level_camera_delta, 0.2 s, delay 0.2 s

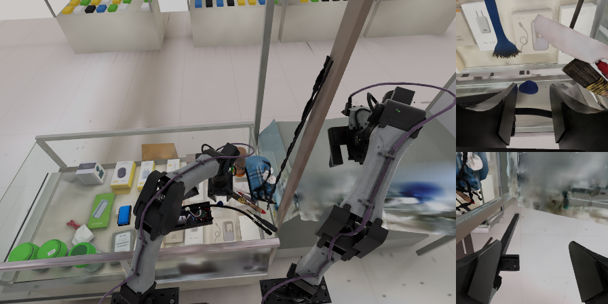R 337 559 419, -5 88 46, 100 1 9, 87. L -41 840 453, 2 99 16, 100 -2 -1, 42. Camera 861, -1 77 63, 100 2 0

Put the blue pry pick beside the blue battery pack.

R500500500 L495509493497500501501
